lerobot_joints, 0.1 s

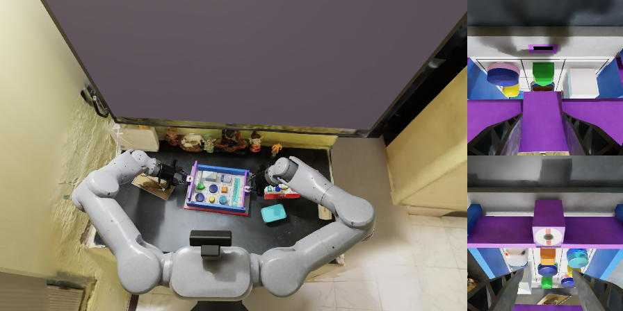R joints 19 -29 -40 -104 -123 -16 -42, 392 -135 116, 6 57 -82, -99 11 1, 41. L joints -15 -50 66 -73 96 34 57, 421 142 97, -9 -81 -58, 99 -10 -1, 32. Camera -88 -43 1285, 48 -2 -88, 1 -100 2
{"right_j1.pos": 18.5, "right_j2.pos": -29.1, "right_j3.pos": -40.5, "right_j4.pos": -103.9, "right_j5.pos": -123.1, "right_j6.pos": -16.5, "right_j7.pos": -42.0, "right_grip.pos": 50, "left_j1.pos": -14.8, "left_j2.pos": -50.3, "left_j3.pos": 66.0, "left_j4.pos": -73.3, "left_j5.pos": 96.1, "left_j6.pos": 34.4, "left_j7.pos": 57.0, "left_grip.pos": 38}

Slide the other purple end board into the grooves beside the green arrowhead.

{"right_j1.pos": 18.5, "right_j2.pos": -29.1, "right_j3.pos": -40.5, "right_j4.pos": -103.9, "right_j5.pos": -123.1, "right_j6.pos": -16.5, "right_j7.pos": -42.0, "right_grip.pos": 50, "left_j1.pos": -14.2, "left_j2.pos": -50.5, "left_j3.pos": 65.9, "left_j4.pos": -72.6, "left_j5.pos": 96.0, "left_j6.pos": 34.7, "left_j7.pos": 56.9, "left_grip.pos": 23}
